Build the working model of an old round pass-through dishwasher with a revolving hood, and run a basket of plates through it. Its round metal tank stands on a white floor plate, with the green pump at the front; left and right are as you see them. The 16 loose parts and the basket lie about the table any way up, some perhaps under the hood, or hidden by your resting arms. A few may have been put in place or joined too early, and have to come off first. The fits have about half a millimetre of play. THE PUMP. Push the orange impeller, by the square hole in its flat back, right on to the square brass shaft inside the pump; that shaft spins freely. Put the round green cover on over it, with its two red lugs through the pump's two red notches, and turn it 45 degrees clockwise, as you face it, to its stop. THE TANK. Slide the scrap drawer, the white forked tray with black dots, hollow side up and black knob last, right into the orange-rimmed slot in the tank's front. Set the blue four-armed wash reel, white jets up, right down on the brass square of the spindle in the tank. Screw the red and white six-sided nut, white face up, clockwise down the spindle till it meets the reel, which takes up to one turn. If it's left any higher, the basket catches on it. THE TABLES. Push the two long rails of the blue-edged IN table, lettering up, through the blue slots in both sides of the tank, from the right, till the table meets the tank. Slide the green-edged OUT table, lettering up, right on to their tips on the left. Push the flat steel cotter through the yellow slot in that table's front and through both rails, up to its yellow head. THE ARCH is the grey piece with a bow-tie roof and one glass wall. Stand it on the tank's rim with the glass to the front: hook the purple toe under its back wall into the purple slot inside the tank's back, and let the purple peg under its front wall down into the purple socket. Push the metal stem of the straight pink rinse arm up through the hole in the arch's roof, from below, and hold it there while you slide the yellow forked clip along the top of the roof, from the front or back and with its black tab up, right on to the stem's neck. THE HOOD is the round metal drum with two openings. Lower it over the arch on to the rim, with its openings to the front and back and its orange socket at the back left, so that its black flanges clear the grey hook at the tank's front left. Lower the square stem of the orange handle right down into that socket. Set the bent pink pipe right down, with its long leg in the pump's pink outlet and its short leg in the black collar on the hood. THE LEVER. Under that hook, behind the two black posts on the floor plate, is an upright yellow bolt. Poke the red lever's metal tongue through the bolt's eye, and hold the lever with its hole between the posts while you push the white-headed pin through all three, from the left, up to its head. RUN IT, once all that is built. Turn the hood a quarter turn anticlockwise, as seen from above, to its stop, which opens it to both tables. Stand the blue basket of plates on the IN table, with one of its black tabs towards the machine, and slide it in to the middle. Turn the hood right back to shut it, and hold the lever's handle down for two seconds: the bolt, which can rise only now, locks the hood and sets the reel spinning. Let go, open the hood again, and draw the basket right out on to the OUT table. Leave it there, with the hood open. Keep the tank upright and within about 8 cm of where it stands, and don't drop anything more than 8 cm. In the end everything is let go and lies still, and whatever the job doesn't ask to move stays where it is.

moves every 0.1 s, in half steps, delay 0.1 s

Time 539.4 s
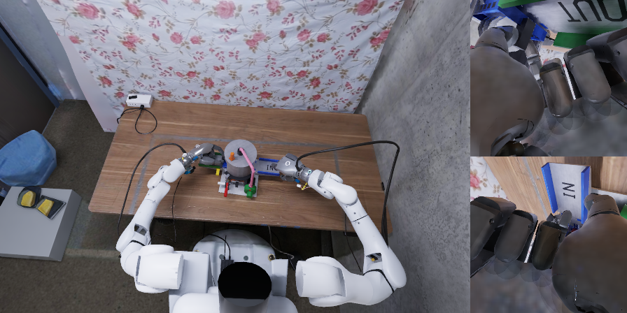C559 R561771394509593535557524421025e628730282 L495782418570570490516499599009e417749310

L496500502
hold
hold
L488500503
L478500505
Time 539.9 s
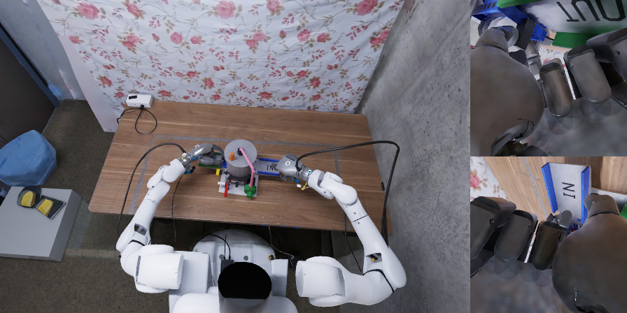C559 R561771394509593535557524421025e628730282 L495782418570570490516499599009e417749310

L474500507
L476500505
L480500503
L486500503
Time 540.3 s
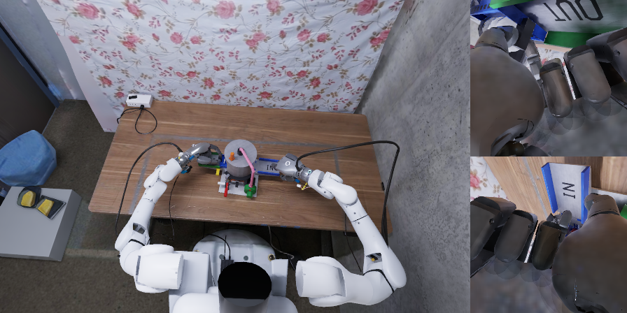C559 R561771394509593535557524421025e628730282 L491782419570570490516499599009e416748311

L486500503
L484500503
L482500505
L484500503
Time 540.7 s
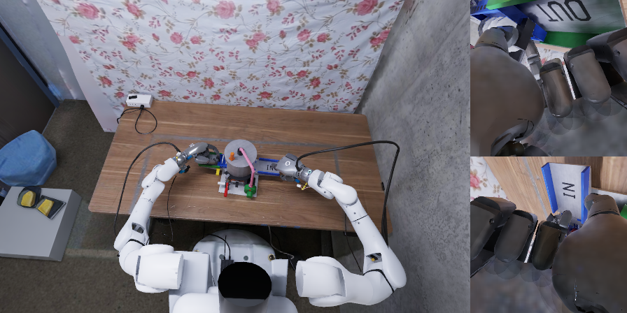C559 R561771394509593535557524421025e628730282 L488782419570570490516499599009e416747311

L490500502
L496500502
hold
hold
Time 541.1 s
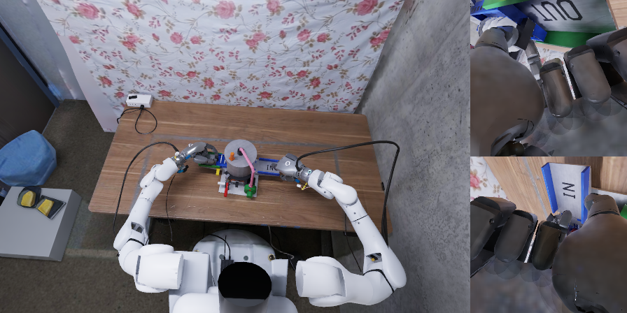C559 R561771394509593535557524421025e628730282 L487782420570570490515499599009e415747311

hold
L484500501502500502494
L470500503
L454500508
L448500508
L446500509
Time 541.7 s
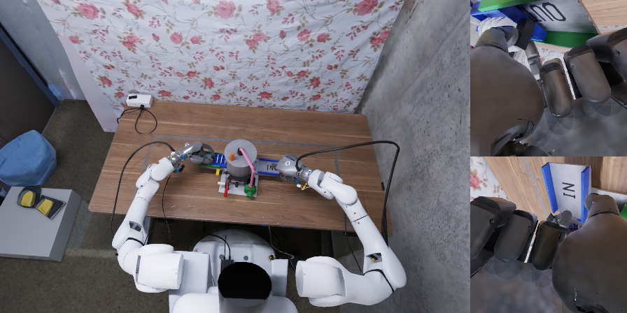C559 R561771394509593535557524421025e628730282 L481782420570571490516498599009e414745312

L450500508
L468500508
L474498507
L474498505
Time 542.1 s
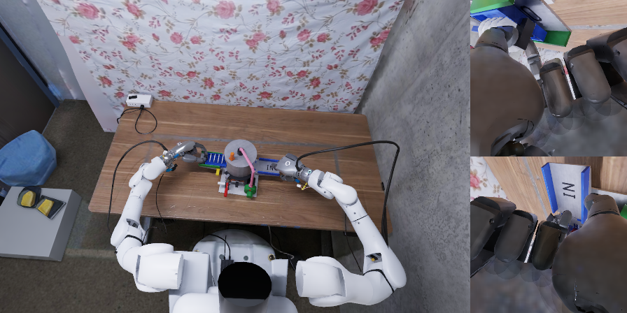C559 R561771394509593535557524421025e628730282 L473783421570571490516498599009e413743314

L472498505
L476498505
L484498503
L486500503
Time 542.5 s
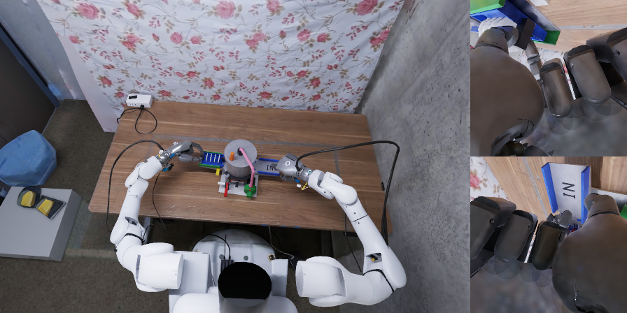C559 R561771394509593535557524421025e628730282 L469783422570571490516498599009e413742316

L486500503
L484500505
L486500503
L492500502
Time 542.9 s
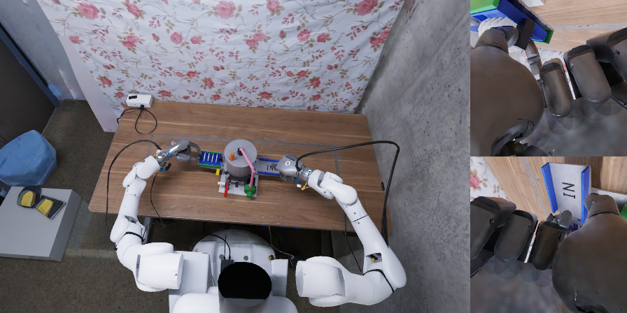C559 R561771394509593535557524421025e628730282 L466783422570571490515498599009e413742317

hold
hold
hold
hold
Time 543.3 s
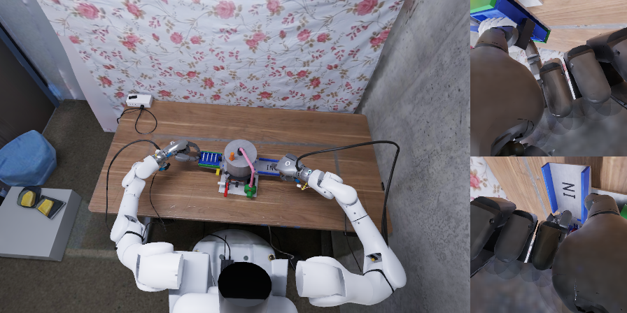C559 R561771394509593535557524421025e628730282 L465783423570571491515498599009e413741318

L500500500500500498519
L500500500500500498519
L500500500500500500511
hold
hold
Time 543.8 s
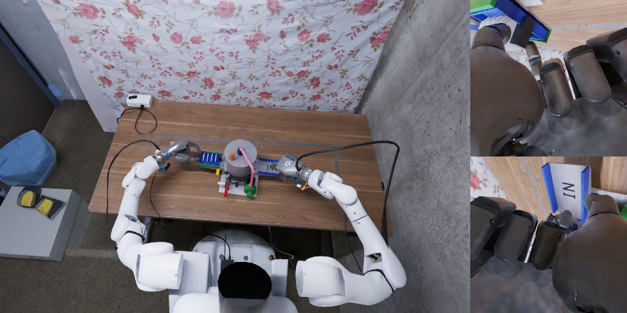C559 R561771394509593535557524421025e628730282 L465782423570571491515498599023e414741318

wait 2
L486490501
L474476501
L464460500
L462454494
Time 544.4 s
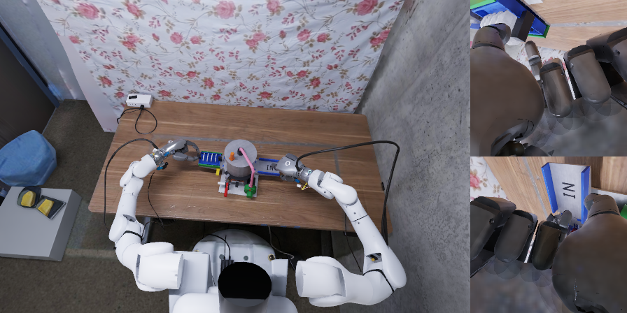C559 R561771394509593535557524421025e628730282 L462779423570571490516498599023e412740317

L463452474
L466450458
L472458453
L476466457
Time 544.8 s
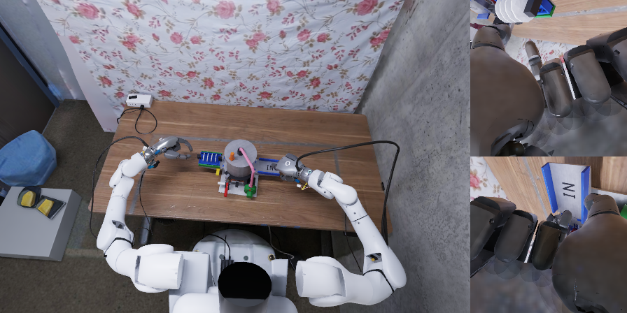C559 R561771394509593535557524421025e628730282 L455769418570570491515498599023e404737310

L487482475
L494496490
hold
hold
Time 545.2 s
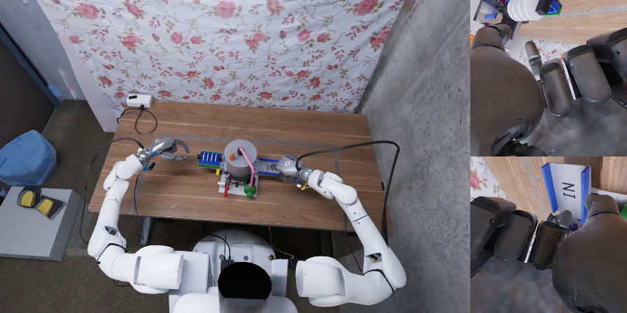C559 R561771394509593535557524421025e628730282 L453765414570571490516498599023e400736305

hold
hold
hold
hold
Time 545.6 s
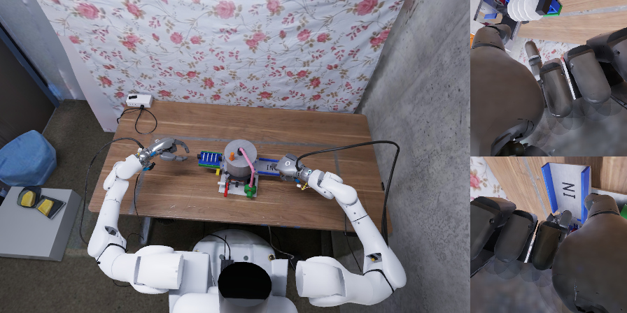C559 R561771394509593535557524421025e628730282 L453765414570571490515498599023e400736305

hold
hold
hold
hold
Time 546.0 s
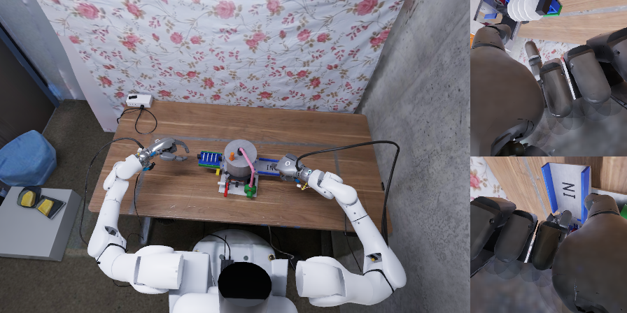C559 R561771394509593535557524421025e628730282 L453765414570571490515498599023e400736304

hold
hold
hold
hold
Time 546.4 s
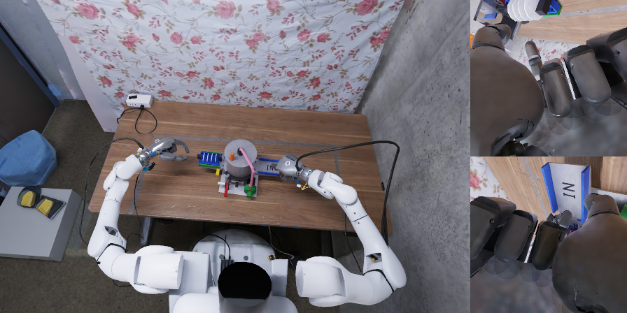C559 R561771394509593535557524421025e628730282 L453765414570571490515498599023e400736304

done
